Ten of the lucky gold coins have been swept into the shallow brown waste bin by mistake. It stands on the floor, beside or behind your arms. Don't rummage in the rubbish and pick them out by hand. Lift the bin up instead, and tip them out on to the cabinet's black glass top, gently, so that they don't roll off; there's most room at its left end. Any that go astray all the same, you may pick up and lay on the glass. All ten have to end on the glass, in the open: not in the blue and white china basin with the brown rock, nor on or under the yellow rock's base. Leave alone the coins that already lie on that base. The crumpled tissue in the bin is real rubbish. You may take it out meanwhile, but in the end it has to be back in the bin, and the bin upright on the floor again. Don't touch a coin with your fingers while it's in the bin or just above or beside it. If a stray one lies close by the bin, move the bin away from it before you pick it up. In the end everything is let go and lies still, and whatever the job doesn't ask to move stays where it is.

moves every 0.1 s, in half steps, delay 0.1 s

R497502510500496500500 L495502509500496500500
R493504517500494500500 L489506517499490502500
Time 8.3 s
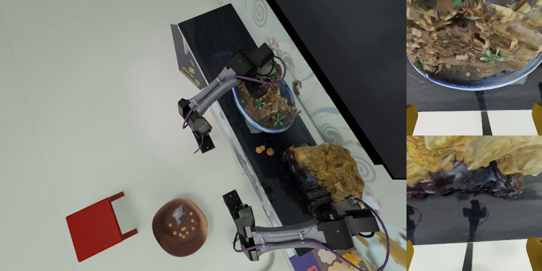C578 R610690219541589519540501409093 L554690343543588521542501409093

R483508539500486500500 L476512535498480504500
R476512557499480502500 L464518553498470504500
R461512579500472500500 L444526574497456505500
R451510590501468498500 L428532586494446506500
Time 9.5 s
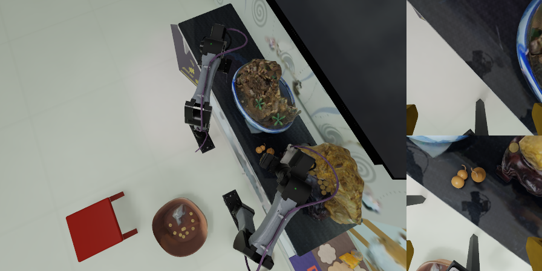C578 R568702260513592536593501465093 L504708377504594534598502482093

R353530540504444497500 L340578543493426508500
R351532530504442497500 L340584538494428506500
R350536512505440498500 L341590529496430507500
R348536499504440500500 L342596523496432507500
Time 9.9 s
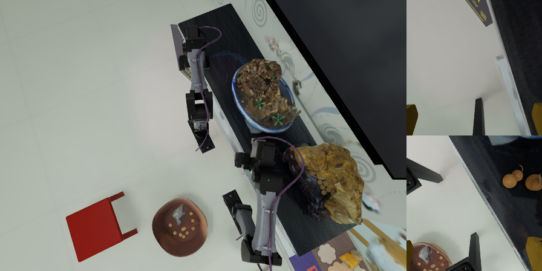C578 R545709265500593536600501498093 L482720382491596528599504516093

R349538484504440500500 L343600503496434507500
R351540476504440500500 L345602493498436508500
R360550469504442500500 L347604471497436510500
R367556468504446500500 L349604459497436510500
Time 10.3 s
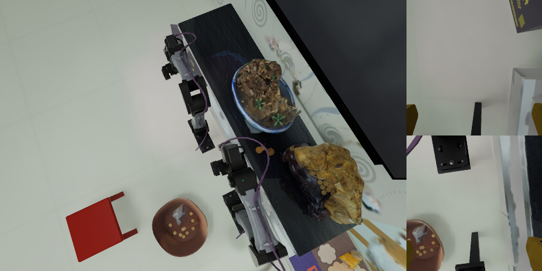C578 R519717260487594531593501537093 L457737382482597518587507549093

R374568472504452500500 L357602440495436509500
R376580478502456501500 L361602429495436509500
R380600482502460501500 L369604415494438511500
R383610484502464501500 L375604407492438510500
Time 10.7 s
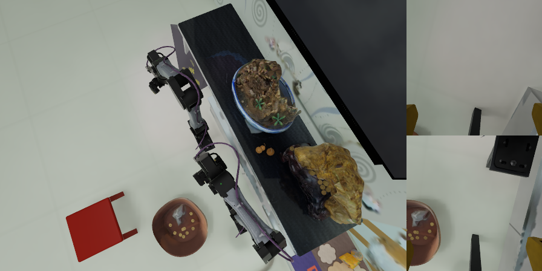C578 R499729252480595524577501564093 L435754371476597508566510575093

R390620481504468502500 L384606396492438510500
R392624477504470505500 L389604389492438511500
R400630470503470506500 L399606381492440511494
R406630464502470508500 L406608376489442512494
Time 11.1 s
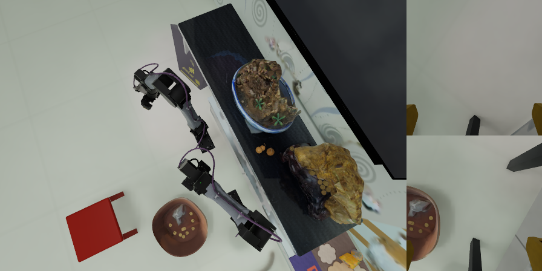C578 R483751246479597515561501579093 L416772355474596495538515591092

R411632458499468511500 L417610368487442511493
R414632453498466512500 L427610362487442511500
R419634449491462516493 L444610356487442511495
R422636443486460517493 L453606352486444513500
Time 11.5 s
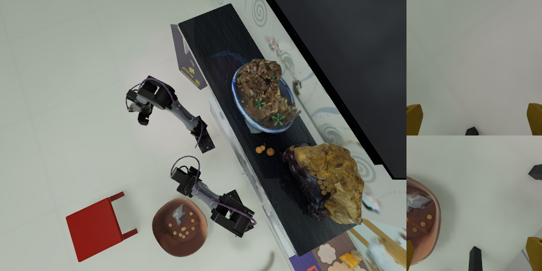C578 R473774238480598509548502588092 L404790334475595483509520598084

R429640438481456519491 L472606348484444512495
R435644435477456522494 L486606346483444511500
R443640433475454525492 L504602347484444509494
R445632434475456530495 L513598350483446511500
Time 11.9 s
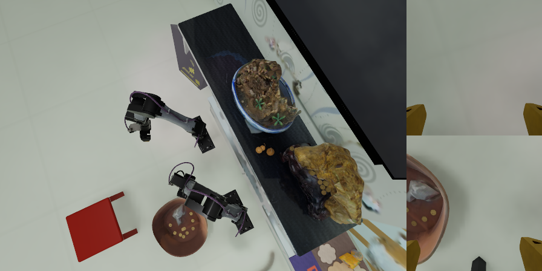C578 R469801228479598493531513594081 L402809310480594471480526595078

R455612437477460530494 L520584367483452511500
R467600434479462530500 L524574381484456509500
R478576440481468526495 L522558405485464507500
R486562447482472524500 L521546420486468508500
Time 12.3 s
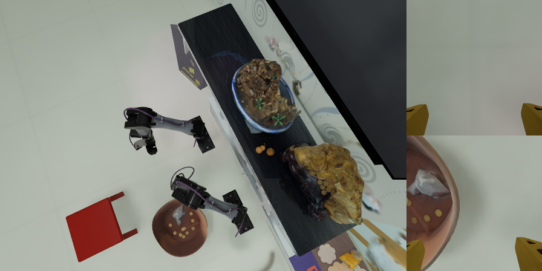C578 R468821219475594478514526596073 L407823289488591462457530585075

R486542458485478519500 L516532441487476507500
R489528466489482517500 L515524456489482503500
R488514475491486513500 L512514470490488501500
R489506478492488510500 L509510480491492500500
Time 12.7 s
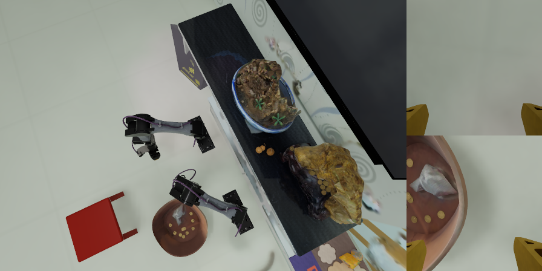C578 R468829215471591472505530595071 L410828282489590458448531579075

R493504480492492507500 L509506484492494498500
R496504482493492505500 L510506485493494496500
R499504481492494502500 L513508484493494496500
R502504480492494502500 L513508484493494496500
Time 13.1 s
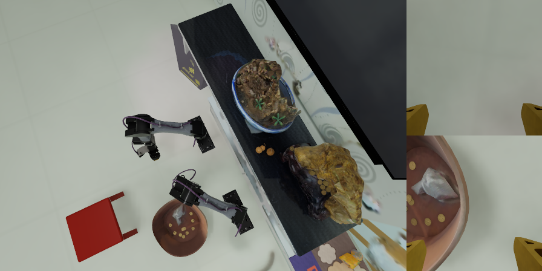C578 R466829214468590471502531595071 L409829281488589457447531579075

R502504483493494501500 L514506487496494495500
R502502488496496500500 L509502491497496496500
R501500494 L505500496
hold
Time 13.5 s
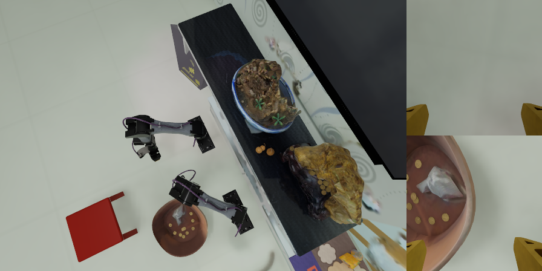C578 R466829212468589468499533594071 L410829280489589455445532577075

L504500500
L504502500
L504502502
L504502500
L506502501
L506502501
L504500502
L504500502
hold
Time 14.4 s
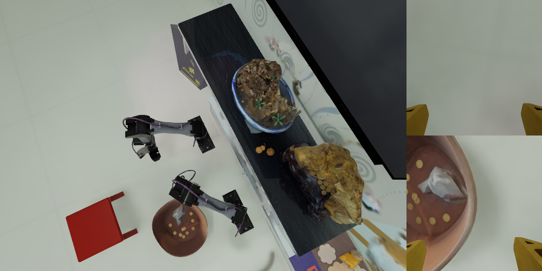C578 R466829212468589468499534594071 L410829279490588454445533576075

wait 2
R498506499
R496512495
R490530490500502500492
R485544485500502500492
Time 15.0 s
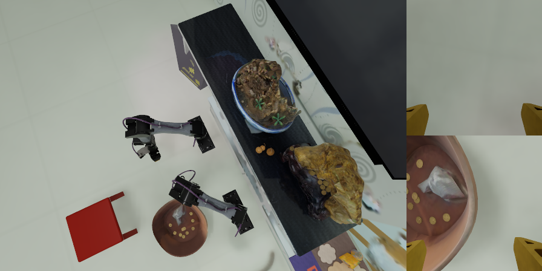C578 R466830211469589467498534594069 L410829279490588454445533576075

R478558481500504500488
R471564482501506503492
R463566484503508504487
R462566486504508505490
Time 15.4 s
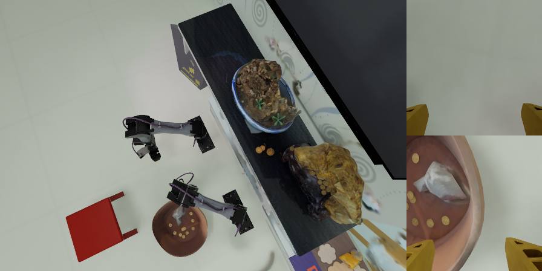C578 R465839207471589465497535593054 L410829279490588454445533576075

R463562489504508505486
R464558492505510503491
R469548494504510502490
R471542498504510502494
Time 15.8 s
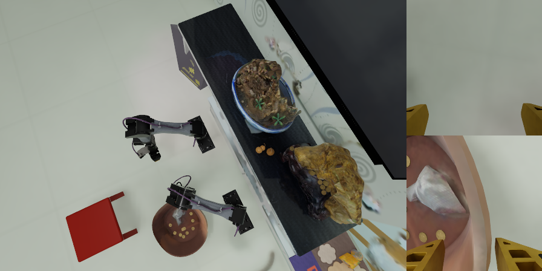C578 R461850203471589465496535593038 L410829279490588454445533576075

R478530502504510502494
R484524505504508502500
R489514508504508502468
R489508508505508503470
